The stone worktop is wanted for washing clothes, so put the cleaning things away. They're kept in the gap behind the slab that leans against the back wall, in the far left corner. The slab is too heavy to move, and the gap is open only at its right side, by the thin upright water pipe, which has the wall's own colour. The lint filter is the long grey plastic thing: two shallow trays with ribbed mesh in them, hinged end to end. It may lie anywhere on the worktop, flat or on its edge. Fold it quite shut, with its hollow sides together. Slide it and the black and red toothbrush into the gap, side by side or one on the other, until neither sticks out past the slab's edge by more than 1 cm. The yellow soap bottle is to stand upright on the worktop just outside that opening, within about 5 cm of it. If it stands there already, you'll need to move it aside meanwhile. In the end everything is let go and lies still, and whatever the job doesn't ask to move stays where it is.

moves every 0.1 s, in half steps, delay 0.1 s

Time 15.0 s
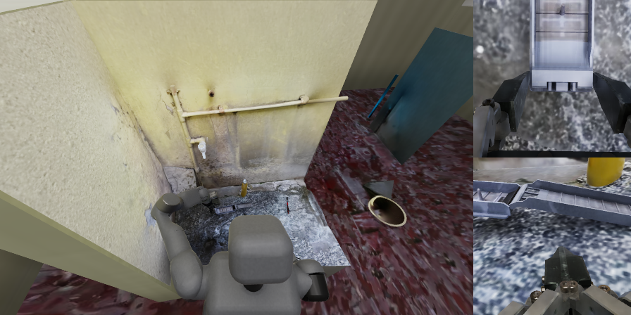C546 R516841421461537584591500542000e598771295 L461829421524597506526500403056e412697356

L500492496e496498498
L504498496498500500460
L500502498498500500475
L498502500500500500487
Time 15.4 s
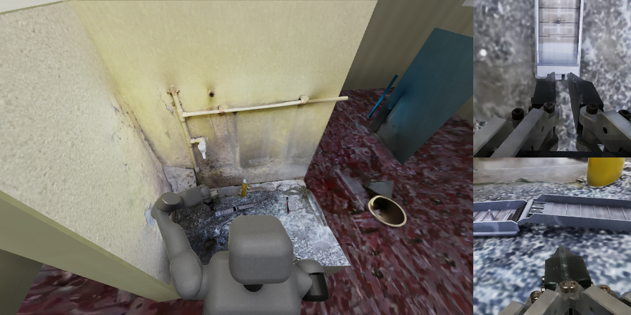C546 R516841421461537584591500542000e598771295 L461828420522597506525500403000e412696356

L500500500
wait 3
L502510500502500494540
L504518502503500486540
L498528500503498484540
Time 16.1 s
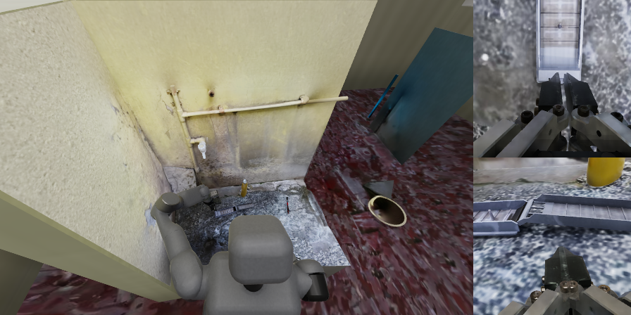C546 R516841421461537584591500542000e598771295 L462829421527596507524500403026e411697355

L498528500503498484540
L500530500503500484533
L498530500503500486522
L496532498502498494509
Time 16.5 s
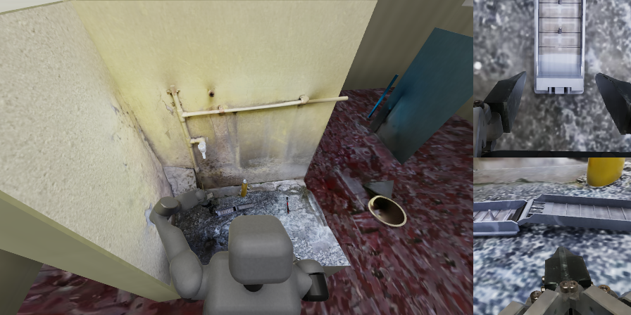C546 R516841421461537584591500542000e598771295 L463834421538592509524500403069e409703353

L496530498
L502526500
L502520502
L500516502
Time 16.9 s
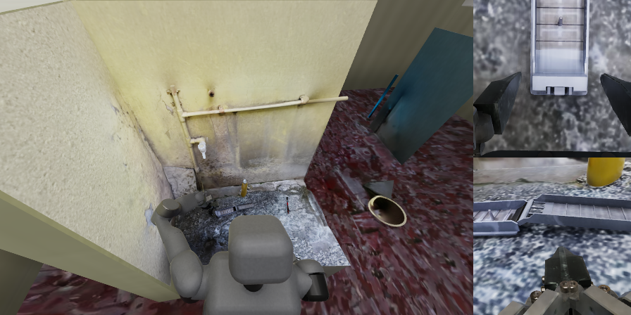C546 R516841421461537584591500542000e598771295 L462840420538592510525500403071e410707353

L500514502
L500514500
L500514500
L500514500
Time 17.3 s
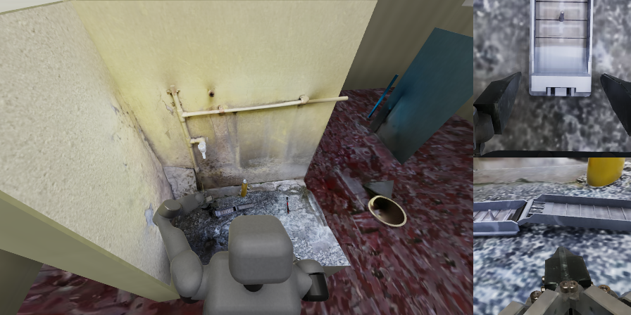C546 R516841421461537584591500542000e598771295 L462842421538592510525500403071e411709353

L500510500
L500504500
hold
hold
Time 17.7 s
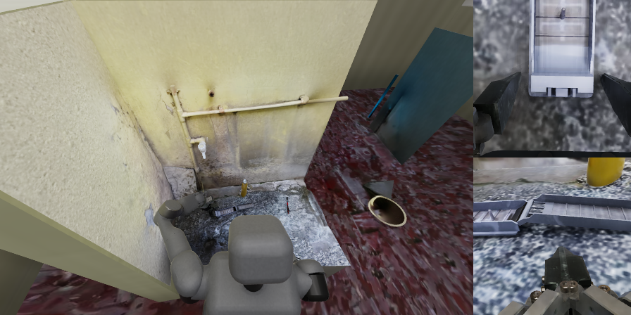C546 R516841421461537584591500542000e598771295 L462843421539592510525500403071e412710353

L500502500500500500460
L502502500500500500460
L498500498500500500460
L498500500500500500460
